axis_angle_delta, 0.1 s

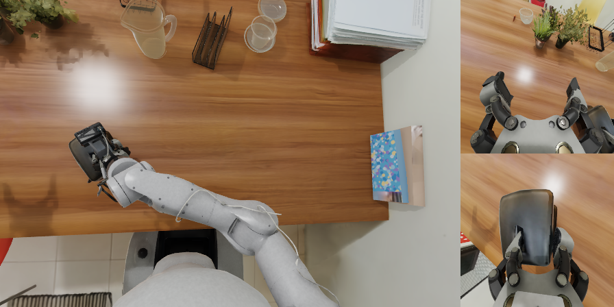R 369 273 93, 36 53 -77, 57 -78 -26, 60. L 407 590 239, 89 20 -42, 29 -94 17, 111. Camera 303 16 921, 9 -16 -98, 3 -99 16

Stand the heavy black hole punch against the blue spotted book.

right position: 1.3 -3.7 0.0; rotation: -0.12 0.01 -0.99 4.1; gripper: 2.0
left position: 0.0 0.0 0.0; gripper: 11.0
